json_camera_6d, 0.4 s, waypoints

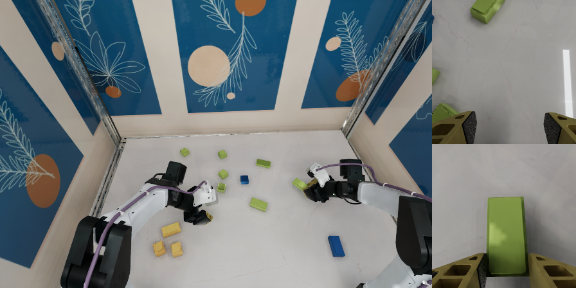R 359 172 872, -45 13 88, 73 -51 45, 31. L -26 229 776, 69 43 58, 12 72 -68, 54. Camera 814, -3 -68 -74
{"right": {"position": [0.359, 0.172, 0.872], "rotation": [-0.507, -0.852, -0.132, 0.732, -0.507, 0.455], "gripper": 0.031}, "left": {"position": [-0.026, 0.229, 0.776], "rotation": [0.710, -0.541, -0.451, 0.121, 0.724, -0.679], "gripper": 0.054}}

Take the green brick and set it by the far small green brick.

{"right": {"position": [0.293, 0.165, 0.831], "rotation": [-0.622, -0.751, -0.221, 0.548, -0.619, 0.563], "gripper": 0.000}, "left": {"position": [0.035, 0.197, 0.793], "rotation": [0.541, -0.576, -0.613, 0.018, 0.736, -0.676], "gripper": 0.055}}
